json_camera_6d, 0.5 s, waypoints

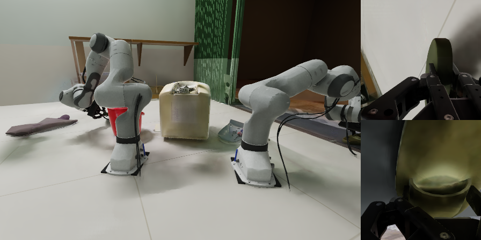R 1171 111 1111, 50 76 43, -30 -31 90, 75. L -592 -46 1369, 48 31 82, -36 92 -14, 20. Camera 485, 0 -95 -32
{"right": {"position": [1.171, 0.111, 1.111], "rotation": [-0.812, 0.578, -0.077, -0.304, -0.307, 0.902], "gripper": 0.075}, "left": {"position": [-0.592, -0.046, 1.369], "rotation": [0.801, 0.223, -0.556, -0.357, 0.923, -0.144], "gripper": 0.020}}

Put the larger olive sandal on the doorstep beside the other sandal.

{"right": {"position": [1.128, 0.066, 1.097], "rotation": [-0.813, 0.576, -0.078, -0.303, -0.305, 0.903], "gripper": 0.088}, "left": {"position": [-0.556, -0.156, 1.356], "rotation": [0.706, 0.325, -0.629, -0.463, 0.884, -0.063], "gripper": 0.000}}
